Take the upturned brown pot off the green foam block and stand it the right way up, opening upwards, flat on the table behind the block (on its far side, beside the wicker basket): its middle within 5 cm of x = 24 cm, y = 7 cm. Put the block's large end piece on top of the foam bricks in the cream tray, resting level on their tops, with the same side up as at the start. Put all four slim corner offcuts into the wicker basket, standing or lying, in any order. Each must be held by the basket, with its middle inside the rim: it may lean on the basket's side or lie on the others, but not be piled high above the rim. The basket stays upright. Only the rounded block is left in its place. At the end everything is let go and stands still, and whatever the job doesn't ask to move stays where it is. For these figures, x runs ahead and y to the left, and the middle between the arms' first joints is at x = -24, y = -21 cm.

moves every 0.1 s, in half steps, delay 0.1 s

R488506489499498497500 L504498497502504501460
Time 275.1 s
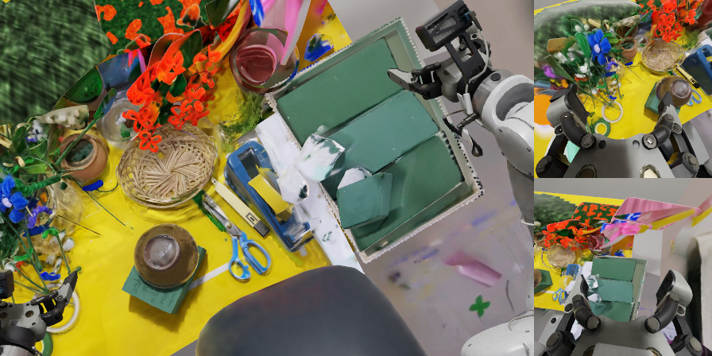C579 R556733346452556568580498559122e614749250 L406766262495558581600497509121e456753151

R474510480497496496500 L506498496506506501460
R445524454492488489500e537470503 L513496491513512502460
R421534435490484484500e547456513 L521496486515518501460
R409542423490478479500 L522498480517518502468
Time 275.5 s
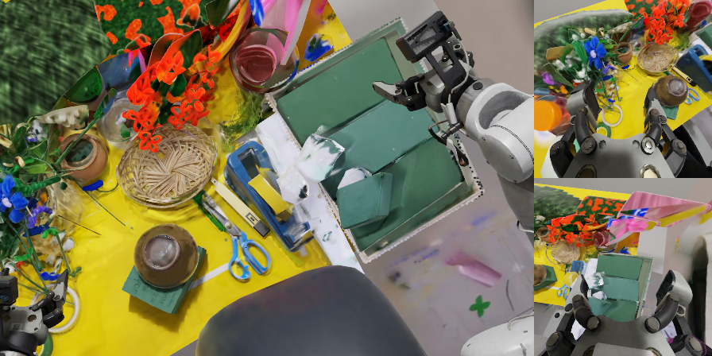C579 R549736340451560563578497563122e616747251 L409764261501552586600498501070e457751149

R403542417490478479500 L523498480519520503482
R400540418489478481500e504460558 L523498480517520502495e490470457
R397538416489478481500e491460572 L522498480517520502500e480468454
R405538421491478478500 L527502478515524505500
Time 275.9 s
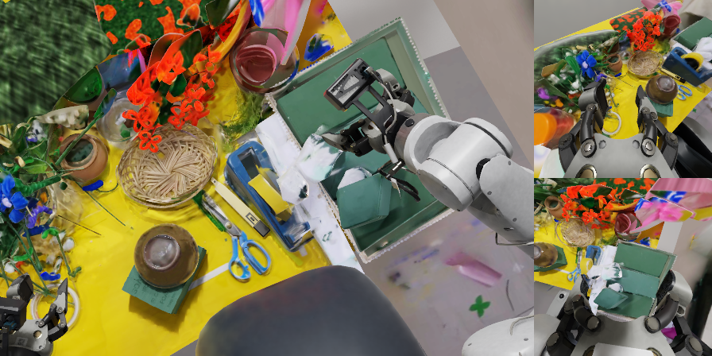C579 R529746323452572550568494573122e618740259 L414762258513538591599501485046e458748143

R399536420491476482500 L523500480518522505500
R393534419490478484500e442460592 L522494482519520503500e460458455
R396536418488478483500e440430606 L526500480517522502500e443446449
R403536426492478480500 L529504479516524504500
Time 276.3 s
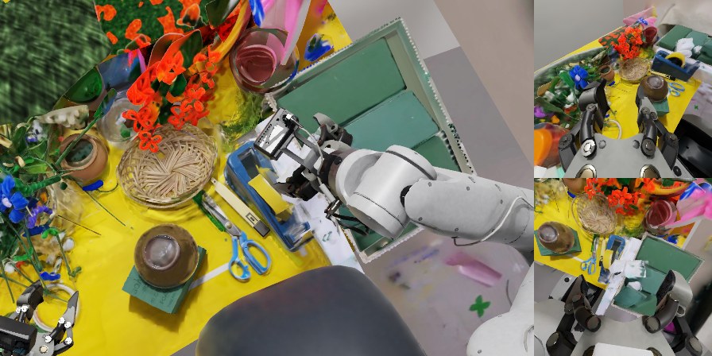C579 R509755306456582536556493583122e607735275 L419759255527525593595508470046e453742136

R402536428494478481500 L529504479516522504500
R398536422492478480500e381446572 L528498480517522502500e456470485
R399538420490478479500e372452554 L528498480517524502500e448468487
R397540428491478482500 L528500480518524505500
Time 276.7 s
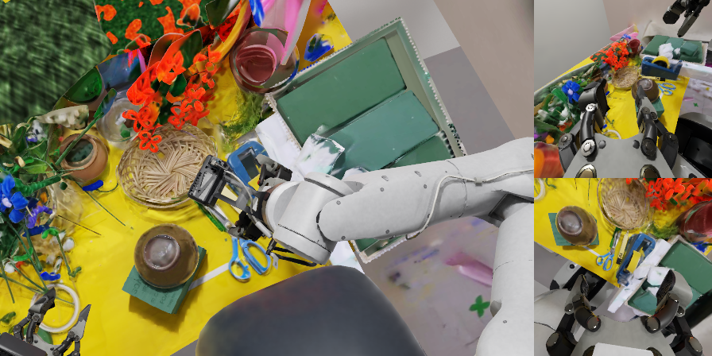C579 R490763290464590524543493590122e587725290 L425758251542512590589516456046e444735132

R396544427490478484500 L527500482518522505500
R398558426488478480500e367492493 L527498482518522505500e436462499
R400566432488478480500e369490481 L526496484518524505500e423454502
R410570457491480482500 L530502480514524503500
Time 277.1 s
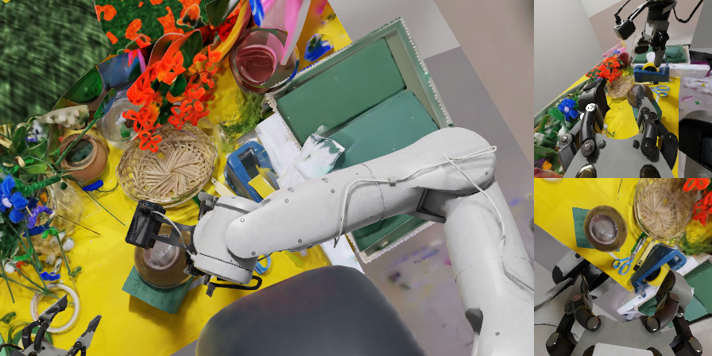C579 R470774276473596511528497596122e561723292 L431756248556501583580527446046e434730132

R421576469492482485500 L524500483514520503500
R447560480492490489500 L516500490510514503500e459478511
R468540484495494493500e454482486 L509500496506510501500e462476508
R484516492e476476499 L507502495
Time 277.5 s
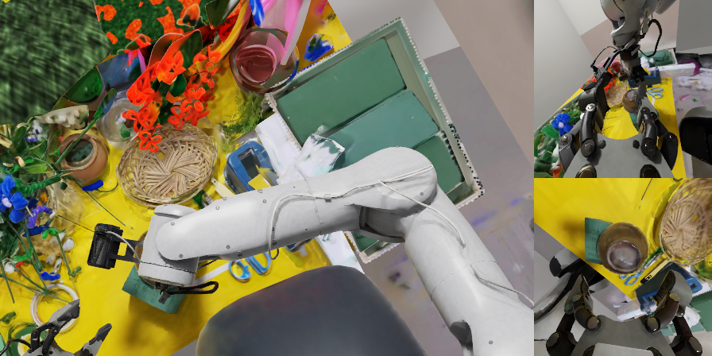C579 R456787270482598503517501599122e545724286 L435755245566494575572534439046e425726133

R496502504
hold
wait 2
R499512502
R500524504
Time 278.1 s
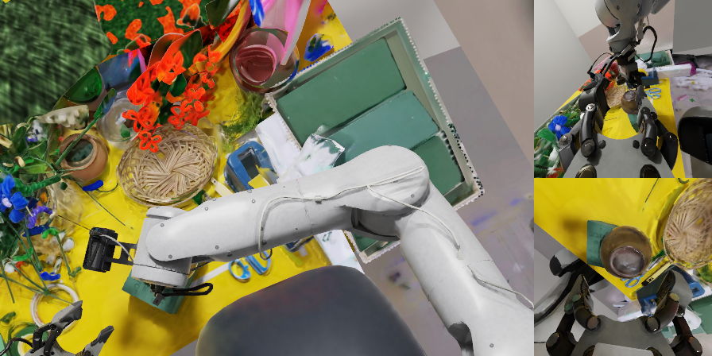C579 R455789270482598503516500599122e542722286 L436756245567494574571533438046e423724134

R503542504
R503554504e495502497
R502552501e491498495
R501542507
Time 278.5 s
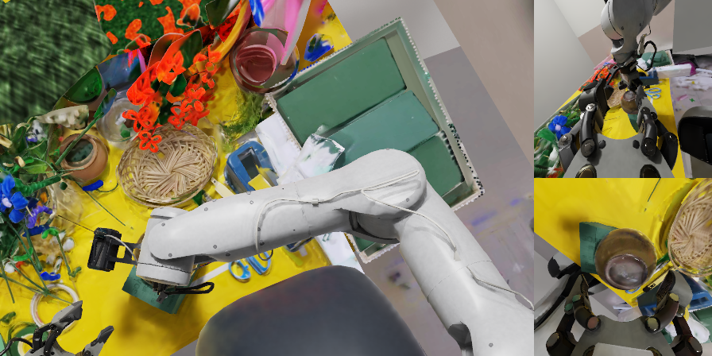C579 R455797271482598502516501599122e542723285 L436756245567494574571533438046e423724134

R496534503
R496532498
R497522496
R499516497
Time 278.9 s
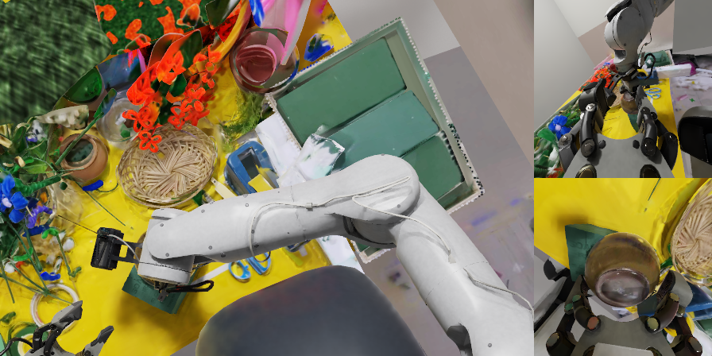C579 R454803272482598503516500599122e541725284 L436756245567494574571533438046e423724134

R499508497
R501504498e493492501
Re495492502
hold
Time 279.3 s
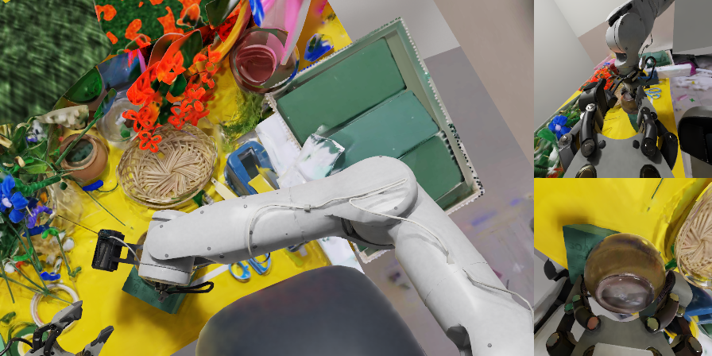C579 R454805271483598502516500599122e540725283 L435756245567494574571534438046e423724134

hold
hold
R496500500501500498460
R491498500501500498460
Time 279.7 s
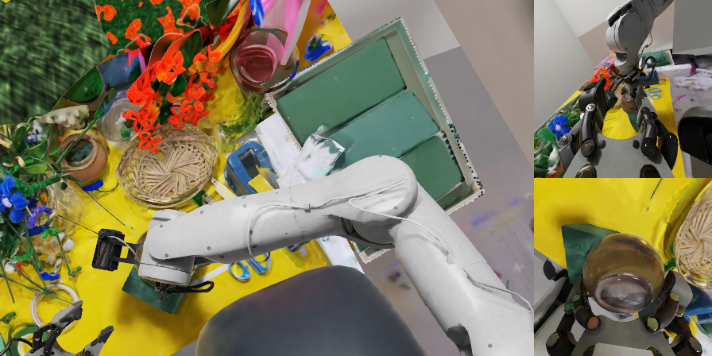C579 R454805271483598503516500599121e540724283 L435756245567494574571534438046e423724134

R495494502500500500460
R499488502500500500460
R502474501500500500460 Le487484500
R501460498 Le485482499
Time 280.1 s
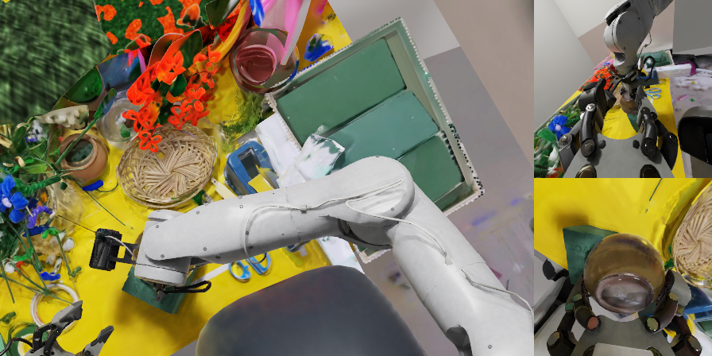C579 R454803271484599503516499599119e540723283 L435755245567494574571534438046e423724134

R500444500494500508490 L501504498
R499434502488500514490
R497432510478500529490e569492537
R494434513470500541490e593512533
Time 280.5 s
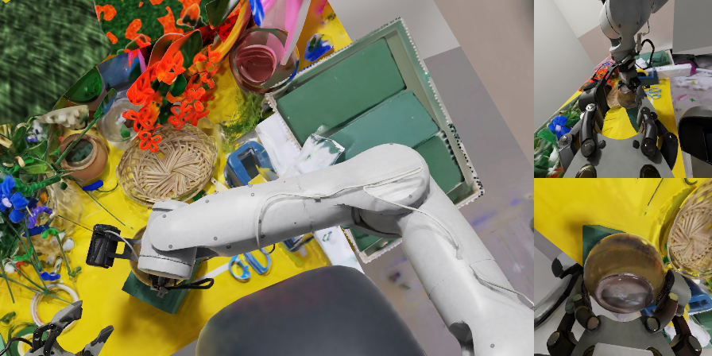C579 R453793270476597497515507599119e545721287 L435756245567494574571534438046e421722134

R500438522467502544490
R498442517463502546490
R499444515463502546490 L504500504
R500444518463502546490 L509500509e493494501
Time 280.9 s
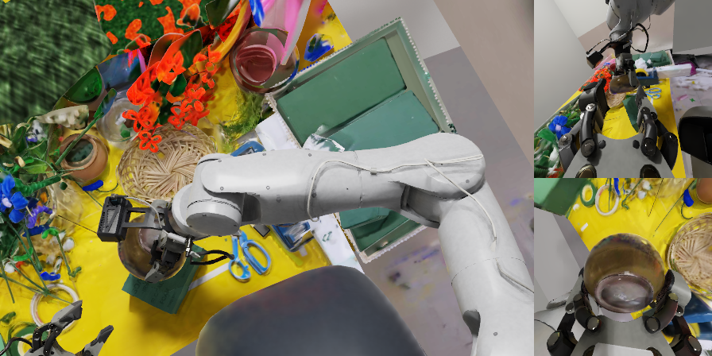C579 R451780272447580474507535594119e563726291 L435756245567494574571534438046e421723135

R498442517463502546490 L520496522e495502506
R498444517464502545490 L531496531
R499446520464502545490e536546469 L539492542
R497444519463502546490e524548465 L544492547
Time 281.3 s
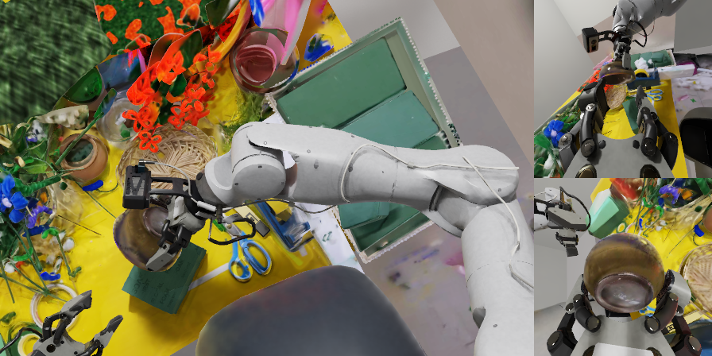C579 R450767274425549456489557582119e575733288 L440756250567495574571533438046e420724136

R495444518461502545490 L545490548502500501500
R495444518461502545490 L545490548
R496450516466502541490 L541490543
R495456513471502535490 L537490539
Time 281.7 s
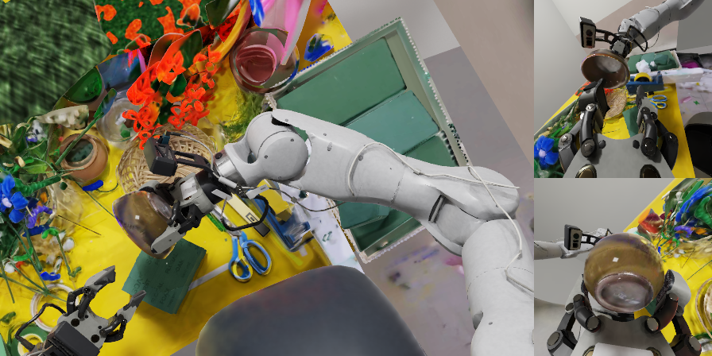C579 R450755277415509448468569565119e577741282 L448756259566496575571534439046e422730140

R495468509481502524490 L525492526
R495478506487500516490 L517492515
R496486503493500510490e488514487 L509494509
R499494502e495512488 L504496504
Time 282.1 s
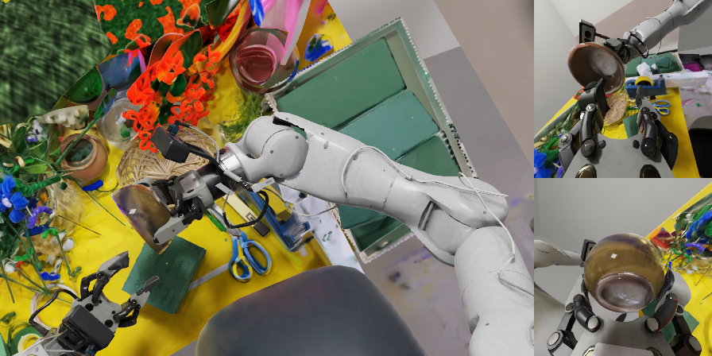C579 R449750278415489448457571556119e574744279 L453755264567495574571534439046e423734143

R499494502
R499494502
R500494500
R499494502
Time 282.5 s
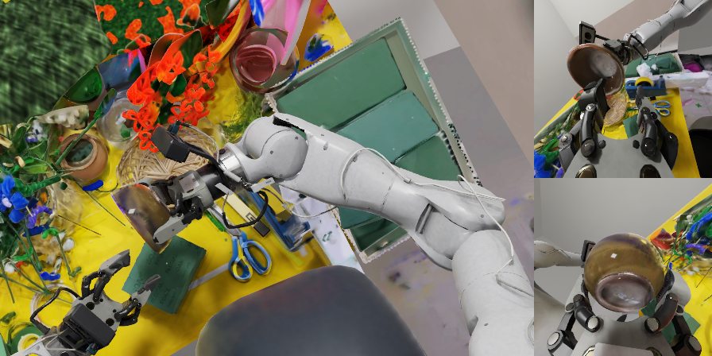C579 R449750278415488448456571556119e573745278 L453755264567495574571534439046e423734143

R499494502
R500494500
R500494500
R499494502
R501494503
R501494503
R501494503
R501494503 L505500507
R501494503 L512500515
R500496500 L520500526
L524498532501500498500
L525494530
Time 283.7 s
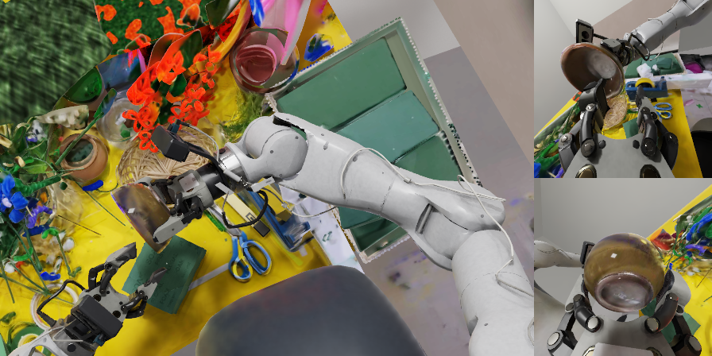C579 R449750279415488448456571556119e573745278 L456755268567495574571534439046e423737145

L522496527
L517496520
L513496513
L505496507
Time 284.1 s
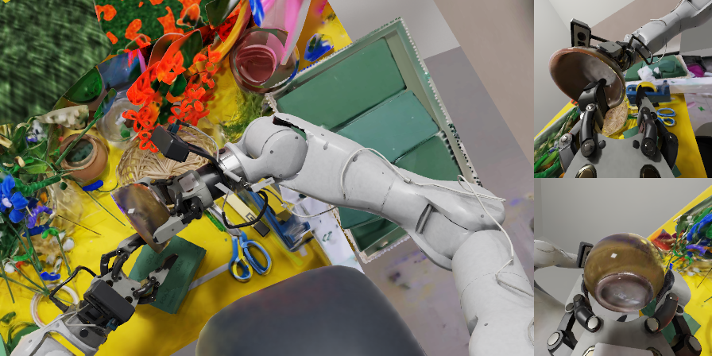C579 R449749278415488448456571556119e573745278 L460755273567494574571534439046e425740149

L501496503e492494503
L500498500e491494500
hold
hold
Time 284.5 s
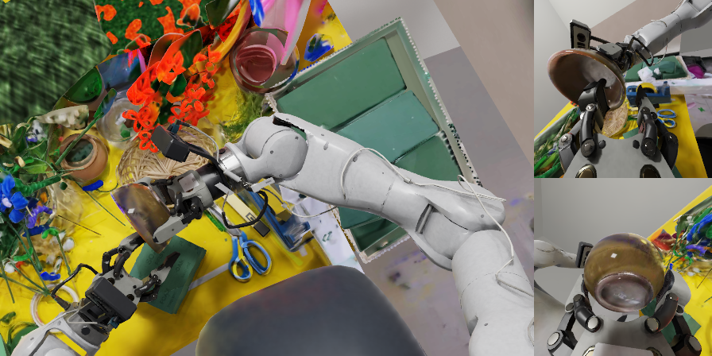C579 R449749278415488448456571556119e573745278 L460754273567494574571534439046e424740149

hold
L503500504500500500460
L505500507500500500460
L504498506500500500468
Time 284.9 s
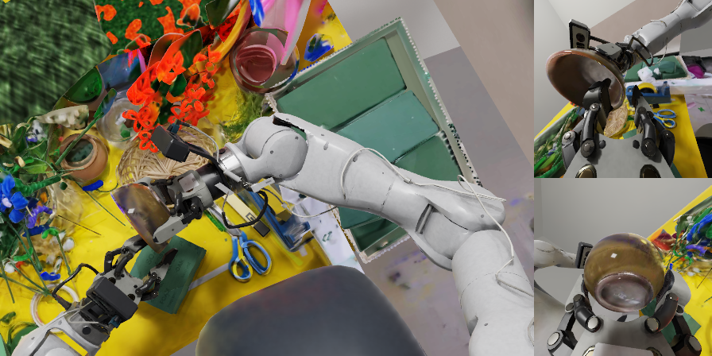C579 R449749278415488449456571556119e573745278 L460754274567494574571534439024e424740150

L502500501498500499485
L503500499498500499485
L503502499498500499485
hold
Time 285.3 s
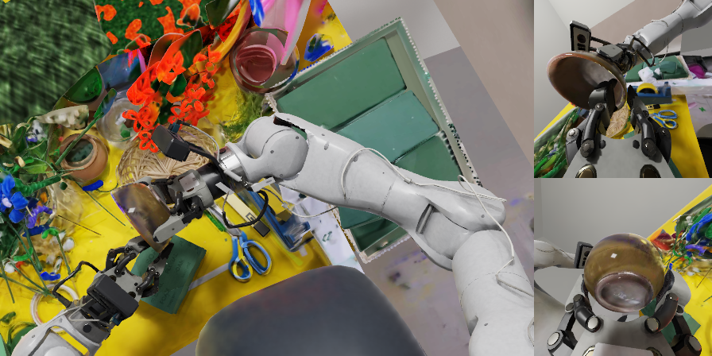C579 R449749279415488449456571555119e573745278 L461754274567494574571534439015e424741150

hold
R504500502500500500514
R507500504
R521500515
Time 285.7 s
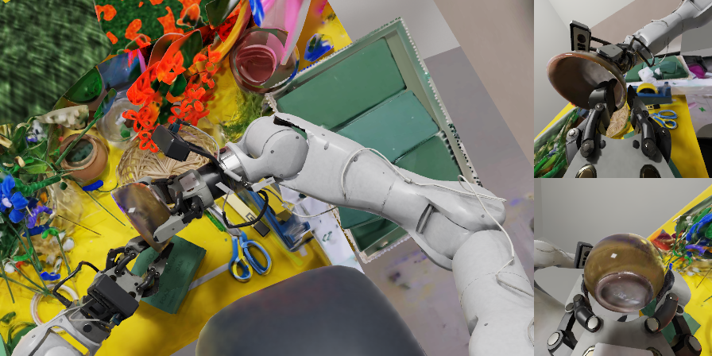C579 R449749279415488449456571556120e574745278 L461754274567494574571534439014e424741150

R531498527 L498504499500500500487
R553498549 L486500493495500509487
R570504560 L480492486494502517487
R590508575505510491500e565494495 L465490480486506531490
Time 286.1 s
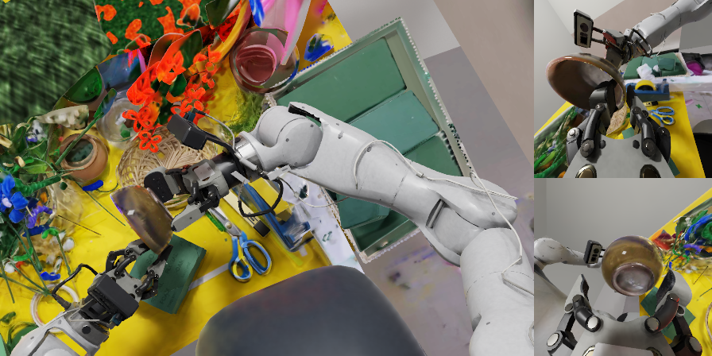C579 R457748284416486448454570555121e579744279 L460755273567500574570534437013e422738149

R602504578507514486500e582494488 L452496476479508541490
R620492576514526480500 L443510494476510548490e414416515
R632488576520534474500 L441526511474512552490e404414544
R645484573523536471500 L437538522471514557490
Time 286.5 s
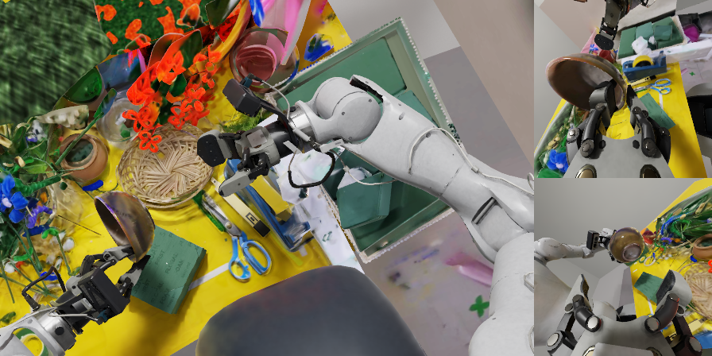C579 R477746299409499459469569565121e597740277 L450759270566533567555540427013e410726150

R646486571522538469500 L435540528470512559490
R646486571522538469500e624418446 L433536531473512558490e446460585
R646486571522538469500e608408440 L434534534473514558490e460480592
R646484571522538469500 L432536533470514559490
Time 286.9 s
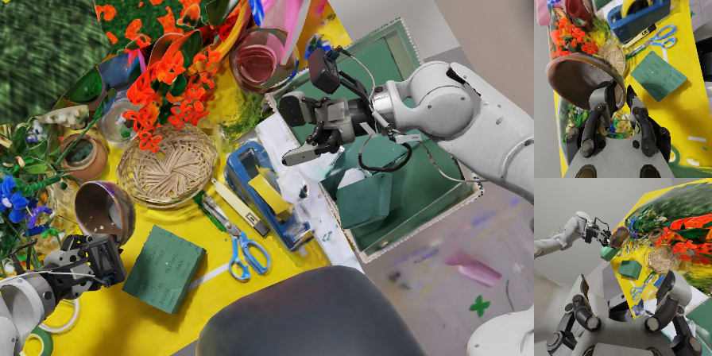C579 R505741313403522485501560580121e623724269 L436771273548573548530538413013e397717165

R645486568522538469500 L437532540474512556490
R646488571522538466500 L429546534470512559490
R648490570522538466500 L421560532468512564490e483424637
R648484570522538466500 L432576528473512554490e498458620
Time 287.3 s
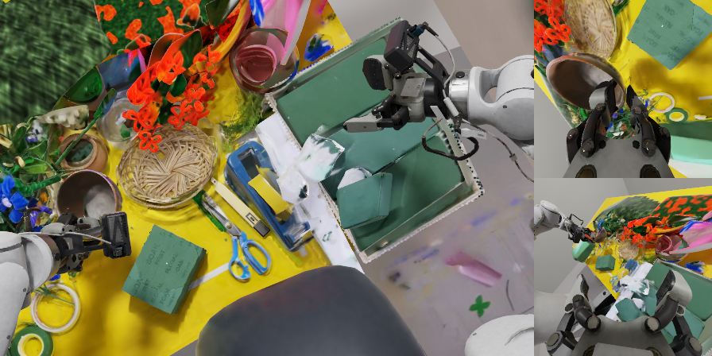C579 R533736328409539516533544584121e638699257 L424781278521593529511527404013e392710185

R650488567520538465500 L443590525480510544490e510488599
R649484568521540468500 L472588515492504521490
R648480570522540469500e487408451 L497586505
R645478568522538469500e487430460 L496580500
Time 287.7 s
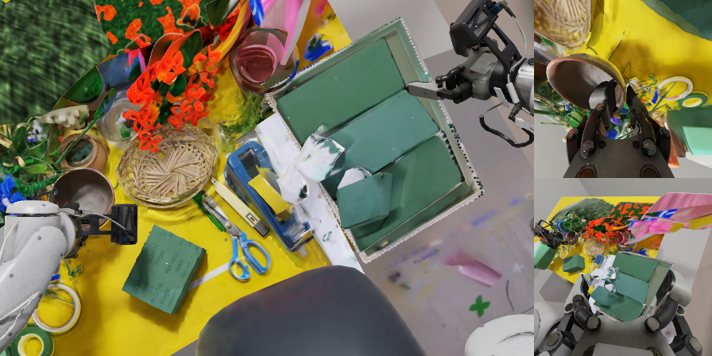C579 R561732342427551545562521576121e640674247 L416798282500598517501517402013e393708201

R644480566520538470500 L492570498
R609484550513528478500 L493552501e507502521
R575488533510518485500 L497542501e504496522
R538496517504510493500 L496520504
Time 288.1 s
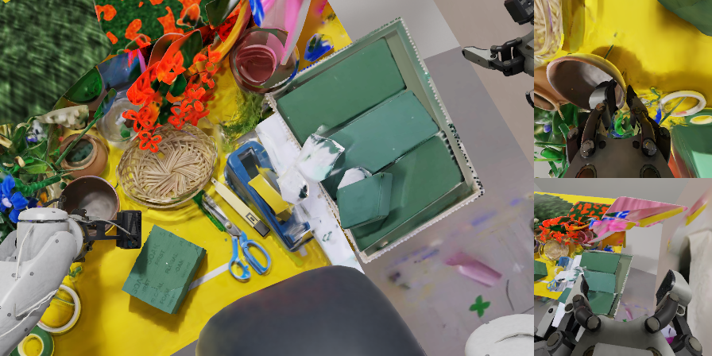C579 R584728353448555565578500562121e638665241 L415812281500599517501517401013e395712204

R519500507502506496500 L497510505
R510500503 L500504504
R508500502
R508502502
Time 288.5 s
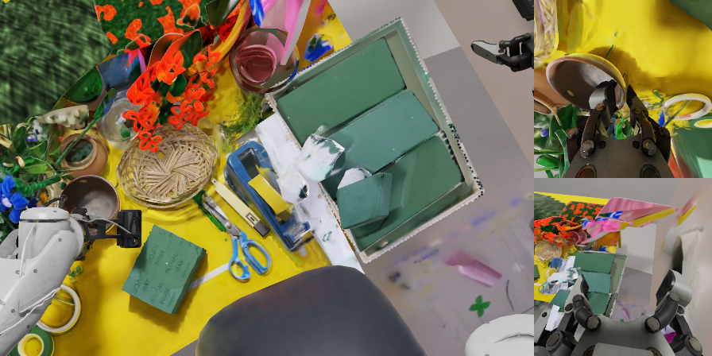C579 R586728354451555567580498560121e638664240 L414814282500599517501517401013e395712206

R508502502
R508502502
R508502502
R508502502
R506500501
R504500500
hold
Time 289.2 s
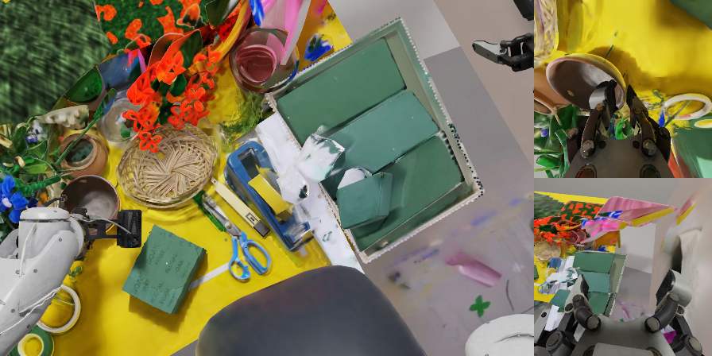C579 R587728354452555568580497560121e638664240 L414814282500599517501517401013e395712206

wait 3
L501500498501500498540
L500496500501500498540
L500474500500500500540
L502454501500500500540
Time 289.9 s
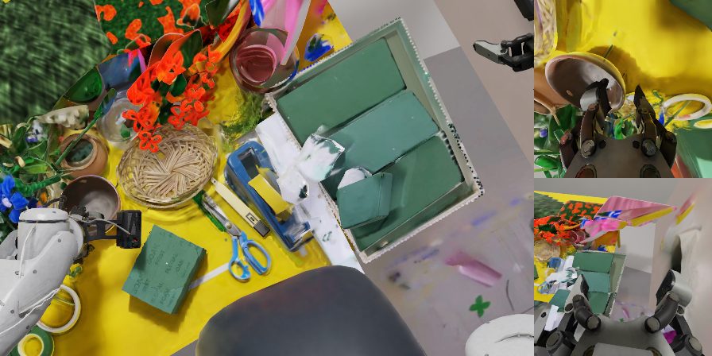C579 R587728354452555568580497559121e638664240 L414813282500599517501517401046e395711205

L503422504504498497540e484452487
L502402501502496496540e480442478
L515408483506480487538
L536426464513466475524
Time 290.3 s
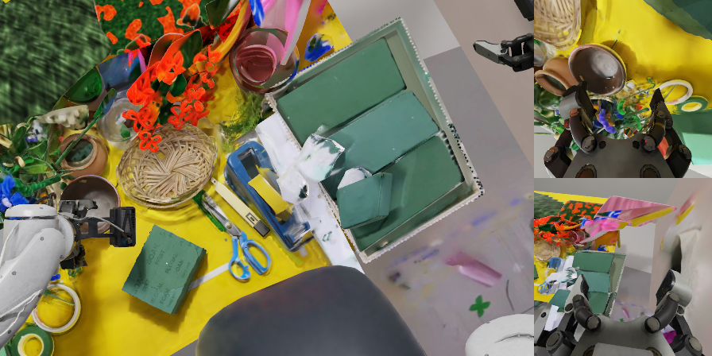C579 R587728354452555568580497559121e638664240 L415799280502598517506517402103e392703201

L547454443514458467510
L552474437514452464500
L557492428513450462500
L558498429514448460500
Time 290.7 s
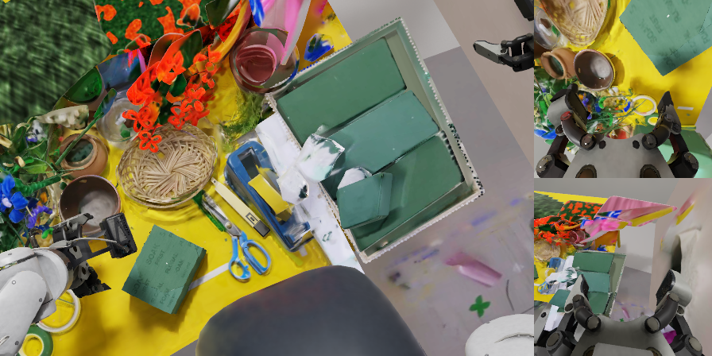C579 R587728354452555568580497559121e638664240 L425790270517593531542521412119e389698183

L558514424512448459500
L558522424511448461500
L557530423508450462500
L555532427510452462500
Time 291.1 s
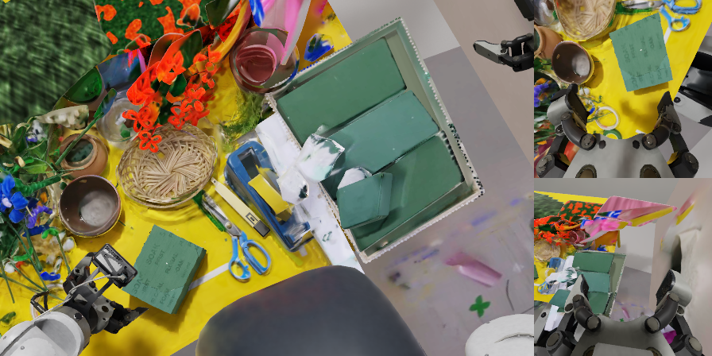C579 R587728354452555568580497559121e638664240 L436792257527582550578512438119e391694168

L540526444507466472500
L529520456503480481500
L513506484502490492500
L506502492
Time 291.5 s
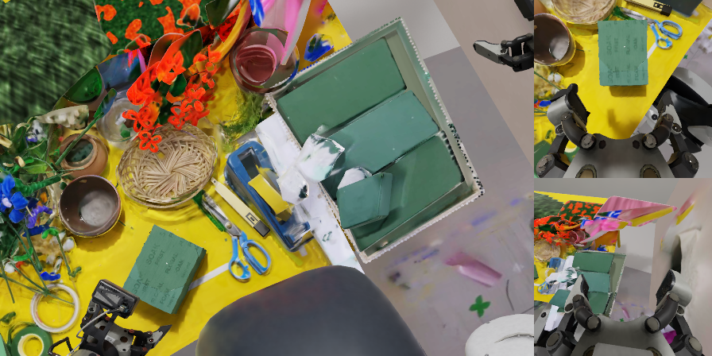C579 R587728354452555568580497559121e638664240 L443797248529574560590500457119e392693164

hold
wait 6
L501512507
L504524513
L510542521
